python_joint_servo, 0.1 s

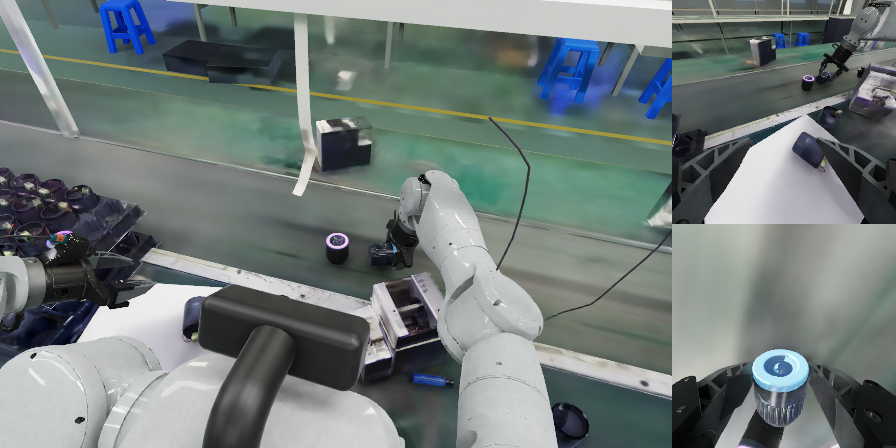R joints -18 -89 27 -30 159 1 -71, 609 -6 32, 18 26 -95, -90 -35 -27, 58. L joints 139 -60 -166 -128 -29 46 -70, 257 403 206, 74 -33 -58, -39 -92 2, 79. Camera -87 -88 774, 70 22 -68, 31 -95 0
right.servo_j([-0.312, -1.545, 0.479, -0.525, 2.771, 0.013, -1.240])
right.gripper.move(0.058)
left.servo_j([2.433, -1.051, -2.905, -2.238, -0.512, 0.811, -1.220])
left.gripper.move(0.079)

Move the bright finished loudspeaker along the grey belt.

right.servo_j([-0.282, -1.515, 0.491, -0.589, 2.781, -0.018, -1.289])
right.gripper.move(0.017)
